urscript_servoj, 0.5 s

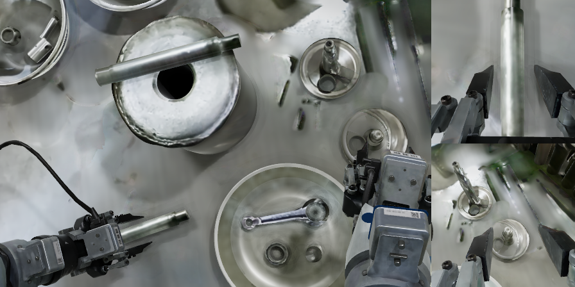R joints -61 28 -28 119 75 0 56, 355 -261 190, 64 -8 -77, -13 -99 0, 49. L joints 12 -47 102 -90 -52 1 -14, 236 109 16, 18 -47 -87, -94 -34 -1, 42. Camera 300 -194 880, 9 21 -97, 2 -98 -21
servoj([-1.0702, 0.4970, -0.4904, 2.0696, 1.3119, -0.0019, 0.9765]) # right
rq_move(133) # right
servoj([0.2049, -0.8192, 1.7764, -1.5766, -0.9039, 0.0184, -0.2361]) # left
rq_move(150) # left

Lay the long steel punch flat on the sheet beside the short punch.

rq_move(128) # right
servoj([0.0566, -0.7092, 1.7792, -1.7950, -0.9119, 0.1431, -0.2174]) # left
rq_move(149) # left
